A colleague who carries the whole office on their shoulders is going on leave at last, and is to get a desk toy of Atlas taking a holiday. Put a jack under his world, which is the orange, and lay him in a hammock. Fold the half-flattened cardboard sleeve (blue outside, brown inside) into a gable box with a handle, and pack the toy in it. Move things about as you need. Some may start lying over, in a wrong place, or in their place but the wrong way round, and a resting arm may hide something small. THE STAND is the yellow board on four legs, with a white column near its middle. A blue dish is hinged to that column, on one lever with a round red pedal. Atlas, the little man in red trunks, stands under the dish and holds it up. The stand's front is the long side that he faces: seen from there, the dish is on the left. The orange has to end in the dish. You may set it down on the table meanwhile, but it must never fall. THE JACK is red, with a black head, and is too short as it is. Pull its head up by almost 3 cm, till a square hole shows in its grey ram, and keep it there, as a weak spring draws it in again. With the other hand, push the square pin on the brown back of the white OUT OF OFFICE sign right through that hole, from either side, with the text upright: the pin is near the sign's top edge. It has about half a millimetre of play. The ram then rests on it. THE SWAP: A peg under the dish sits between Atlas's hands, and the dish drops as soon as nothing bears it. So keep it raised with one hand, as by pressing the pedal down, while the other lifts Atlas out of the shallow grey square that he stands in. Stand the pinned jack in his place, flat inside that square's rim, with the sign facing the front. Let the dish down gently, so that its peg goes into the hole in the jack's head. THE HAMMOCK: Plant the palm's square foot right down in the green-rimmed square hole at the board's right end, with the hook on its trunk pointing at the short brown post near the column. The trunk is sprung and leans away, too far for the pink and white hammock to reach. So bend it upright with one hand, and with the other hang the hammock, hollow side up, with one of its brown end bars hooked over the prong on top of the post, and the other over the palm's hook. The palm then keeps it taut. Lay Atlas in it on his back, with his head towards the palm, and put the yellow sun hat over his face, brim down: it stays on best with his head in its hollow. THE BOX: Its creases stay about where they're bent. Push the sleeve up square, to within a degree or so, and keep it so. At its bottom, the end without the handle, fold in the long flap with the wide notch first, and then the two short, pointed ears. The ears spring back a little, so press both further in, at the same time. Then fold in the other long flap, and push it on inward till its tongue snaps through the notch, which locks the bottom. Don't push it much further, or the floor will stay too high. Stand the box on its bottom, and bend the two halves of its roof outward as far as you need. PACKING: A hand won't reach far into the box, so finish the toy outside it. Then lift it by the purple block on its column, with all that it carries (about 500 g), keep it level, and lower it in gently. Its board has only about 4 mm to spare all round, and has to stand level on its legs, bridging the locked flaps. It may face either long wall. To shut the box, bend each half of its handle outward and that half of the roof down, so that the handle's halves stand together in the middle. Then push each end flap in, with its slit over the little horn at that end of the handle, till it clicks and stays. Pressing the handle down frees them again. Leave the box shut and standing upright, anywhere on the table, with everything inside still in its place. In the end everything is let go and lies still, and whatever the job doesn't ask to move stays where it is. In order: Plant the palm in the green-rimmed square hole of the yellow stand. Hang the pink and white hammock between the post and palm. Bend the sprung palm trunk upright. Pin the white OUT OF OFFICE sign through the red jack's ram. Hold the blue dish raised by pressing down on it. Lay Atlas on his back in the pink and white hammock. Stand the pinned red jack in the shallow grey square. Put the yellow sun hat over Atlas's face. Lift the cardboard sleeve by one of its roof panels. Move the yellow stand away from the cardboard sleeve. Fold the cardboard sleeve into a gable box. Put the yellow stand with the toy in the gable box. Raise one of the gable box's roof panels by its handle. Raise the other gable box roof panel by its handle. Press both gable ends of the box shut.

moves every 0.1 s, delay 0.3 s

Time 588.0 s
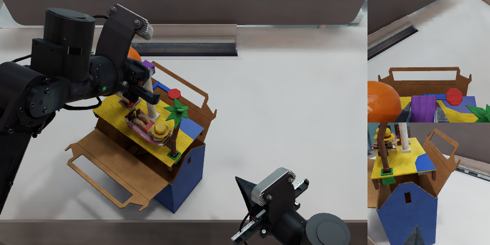C558 R522648311440520578579499561000 L481612347550559564578501438022

L495508508503496503490
L495511508504496503490
L495510509505495502490
L494508510506495502490
L495508510506496501490
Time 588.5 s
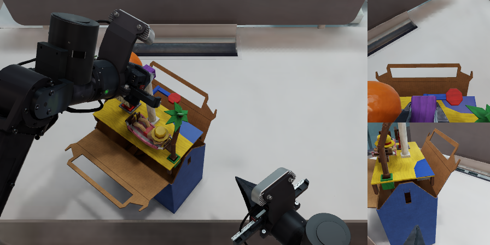C558 R522648311440520578579499561000 L481617347549561562578500438022

L495509509506496501490
L495509508506496501490
L495509509505496501490
L495509509505496501490
